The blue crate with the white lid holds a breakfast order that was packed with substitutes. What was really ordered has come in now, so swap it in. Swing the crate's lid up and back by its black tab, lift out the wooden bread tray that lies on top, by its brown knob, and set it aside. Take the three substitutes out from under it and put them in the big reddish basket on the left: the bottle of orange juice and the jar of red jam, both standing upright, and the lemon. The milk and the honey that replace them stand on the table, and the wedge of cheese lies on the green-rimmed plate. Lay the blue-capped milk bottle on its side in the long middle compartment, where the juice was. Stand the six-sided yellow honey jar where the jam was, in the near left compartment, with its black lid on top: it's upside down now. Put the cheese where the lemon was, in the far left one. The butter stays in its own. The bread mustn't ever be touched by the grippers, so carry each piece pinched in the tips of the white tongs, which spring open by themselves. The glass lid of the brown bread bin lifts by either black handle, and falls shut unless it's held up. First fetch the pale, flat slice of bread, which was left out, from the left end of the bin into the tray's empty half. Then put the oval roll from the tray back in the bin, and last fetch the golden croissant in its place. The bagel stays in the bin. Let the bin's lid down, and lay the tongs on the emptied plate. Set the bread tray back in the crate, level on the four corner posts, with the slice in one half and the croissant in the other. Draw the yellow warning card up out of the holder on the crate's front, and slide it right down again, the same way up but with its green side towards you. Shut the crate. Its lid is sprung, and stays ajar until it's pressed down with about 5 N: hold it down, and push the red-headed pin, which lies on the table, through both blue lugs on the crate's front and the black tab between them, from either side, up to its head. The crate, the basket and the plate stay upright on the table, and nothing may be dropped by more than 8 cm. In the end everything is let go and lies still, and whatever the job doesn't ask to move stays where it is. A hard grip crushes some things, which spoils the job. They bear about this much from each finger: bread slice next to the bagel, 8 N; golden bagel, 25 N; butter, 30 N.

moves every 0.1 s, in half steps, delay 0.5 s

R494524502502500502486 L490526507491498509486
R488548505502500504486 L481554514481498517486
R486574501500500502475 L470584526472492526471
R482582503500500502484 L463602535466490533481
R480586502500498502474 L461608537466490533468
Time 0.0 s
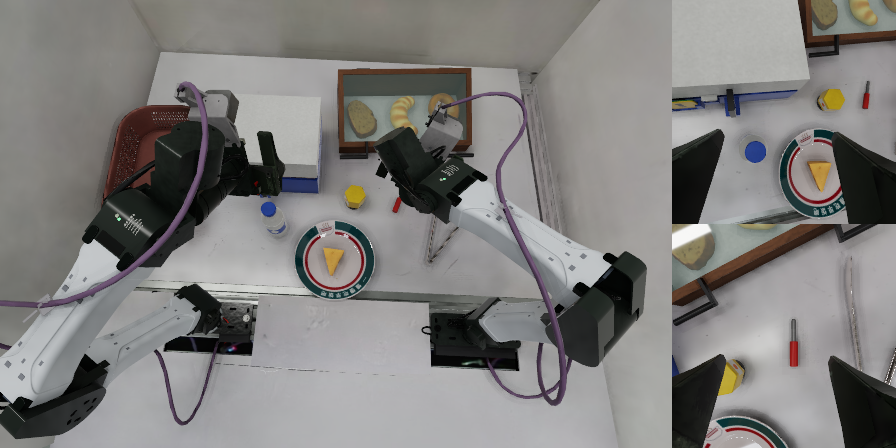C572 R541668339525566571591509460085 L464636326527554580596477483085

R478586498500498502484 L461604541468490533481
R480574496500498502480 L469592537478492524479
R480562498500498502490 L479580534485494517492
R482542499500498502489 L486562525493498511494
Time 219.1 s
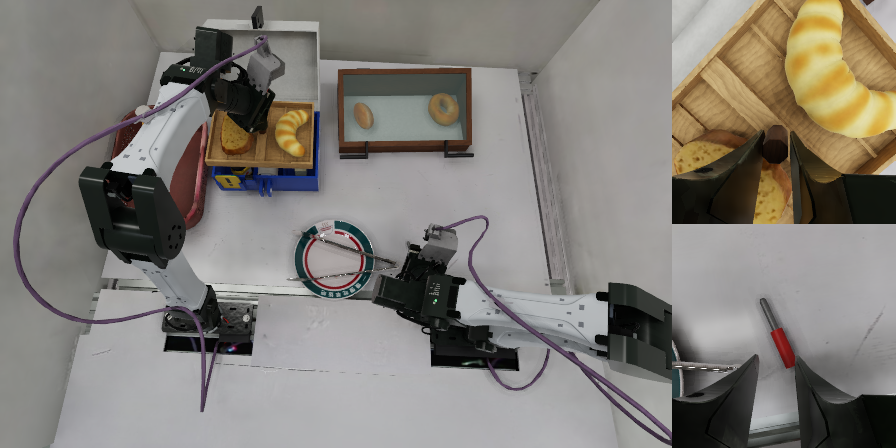C572 R547697294518564575597501477029 L457672372544580542571499429018

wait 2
L502508500500502502490
L502516500
L502522500
L504524502
L504520502500502502490
L504516502
L504512504
L504510504
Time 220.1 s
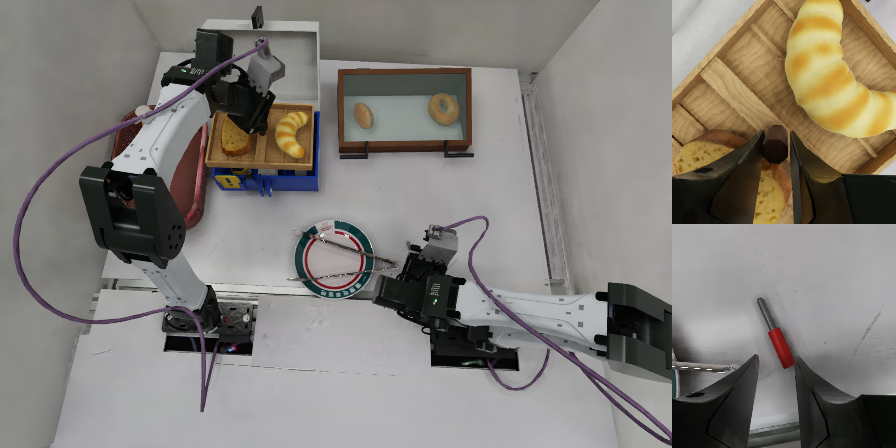C572 R548697294518564575597500477029 L457674371544580541570498429018

L504506504
L504502504
L504504504
L504504502
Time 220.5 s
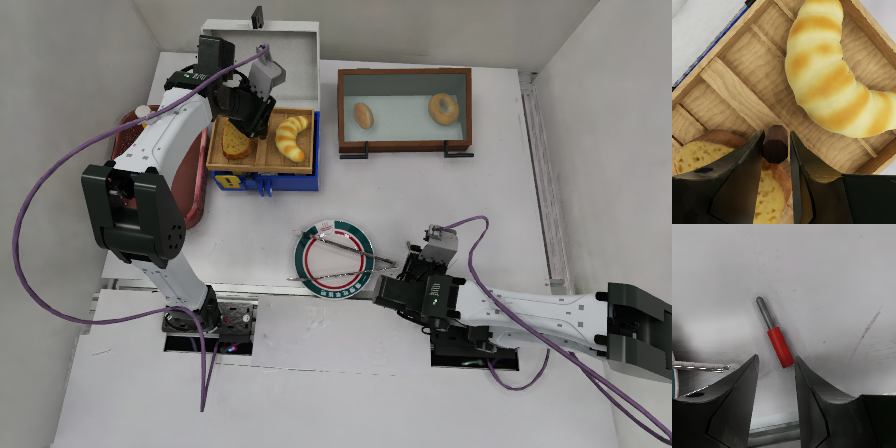C572 R548697294518564575597500477029 L457676370544580540570498429018

L504504502
L504504502
L502504502
hold
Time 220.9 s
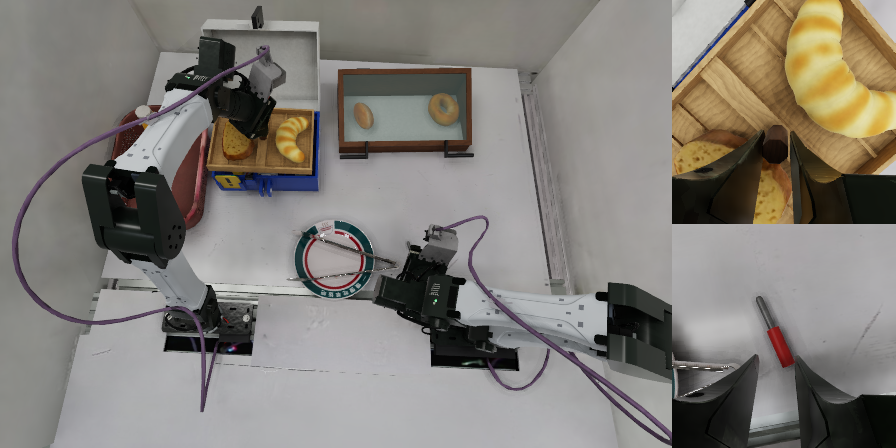C572 R548697294518564574597500477029 L457676371544580541570498429018

hold
hold
hold
hold
L506498504498500500490
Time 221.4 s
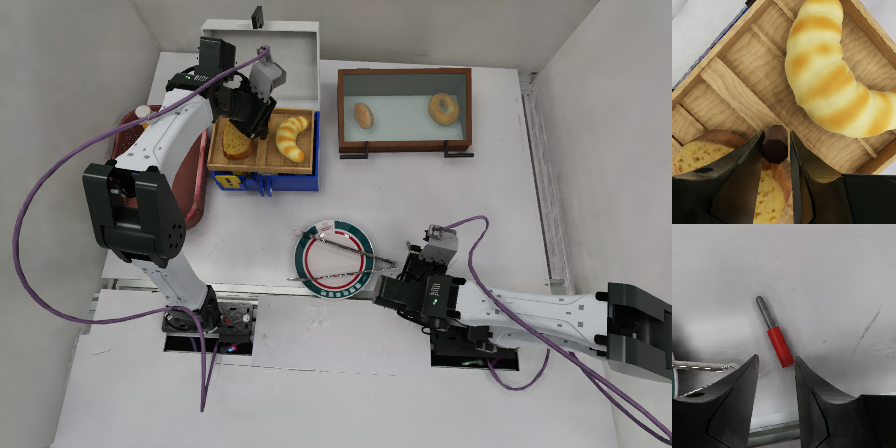C572 R548697294518564574597500477029 L457677371544580540570498429018

L511498507
L515496511
L517488517
L513482515
L509482509
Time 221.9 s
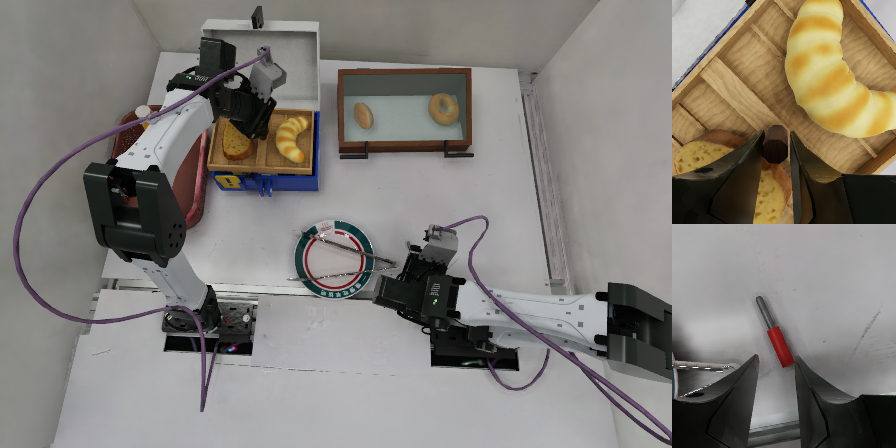C572 R548697294518564574597500477029 L457677371543581541570498429018

L506484506
L506484506
L506484506
L504486506
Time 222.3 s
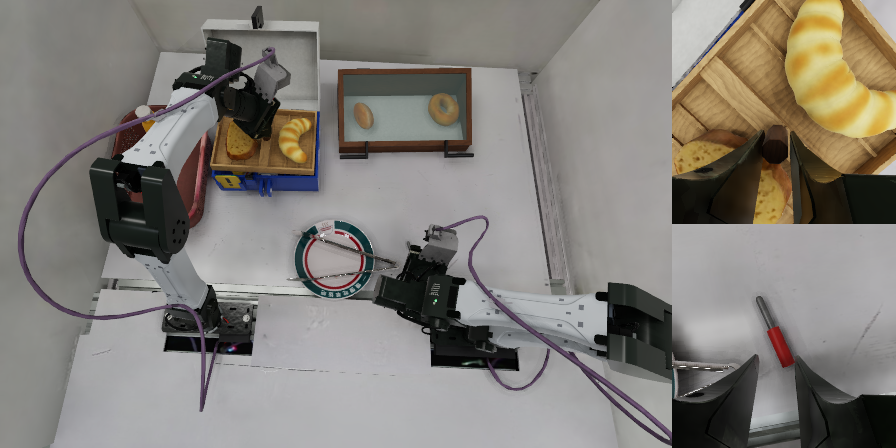C572 R548697294518564574597500477029 L458679372543582539569498428018

L504490506
L504492504
L504494504
L504496504
